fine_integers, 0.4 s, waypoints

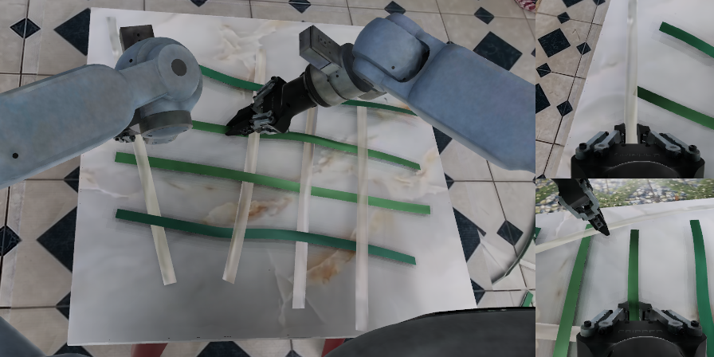R 575 44 10, 9 61 -78, 99 -15 0, 15. L 550 193 17, 35 6 -93, 18 -98 1, 16. Camera -2 207 862, 48 -21 -85, -10 -98 19
57481,4410,1007,-19915,-17011,-6888,1489,54980,19338,1682,-30496,-2864,-5670,1646

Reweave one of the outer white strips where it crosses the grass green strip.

57536,4418,1233,-19631,-16842,-7271,0,55107,20738,1622,-30272,-3748,-5639,20
